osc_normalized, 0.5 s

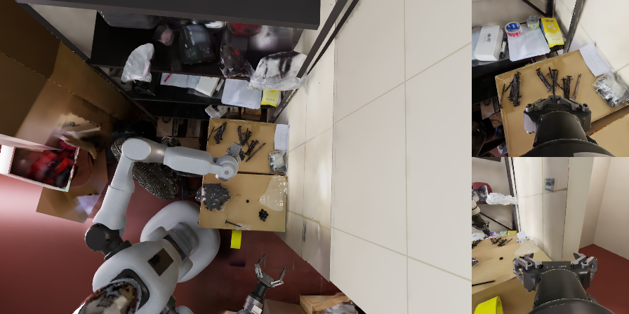R 420 -342 179, 92 27 -29, 28 -96 0, 102. L 646 164 90, 42 17 -89, 39 -92 1, 3. Camera 497 26 1415, 8 9 -99, 75 -66 0

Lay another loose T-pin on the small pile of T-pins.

[0.000, 0.000, 0.000, 0.000, 0.000, 0.000, -1.00, 0.212, 0.265, -0.107, 0.006, 0.000, 0.284, 1.00]
